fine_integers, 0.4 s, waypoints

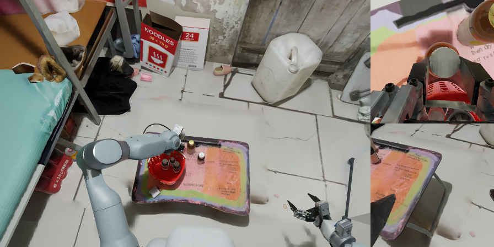R 303 -457 289, 76 31 -57, 37 -93 -1, 101. L 576 92 109, 32 -12 -94, -34 -94 0, 32. Camera 57 42 1304, 49 2 -87, 8 -100 2
30266,-45734,28893,-25888,-4948,-13469,10140,57622,9163,10944,29862,-5300,5278,3150

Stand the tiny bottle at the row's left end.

30266,-45734,28893,-25888,-4948,-13470,10140,58121,9201,12444,29778,-5255,5480,1638
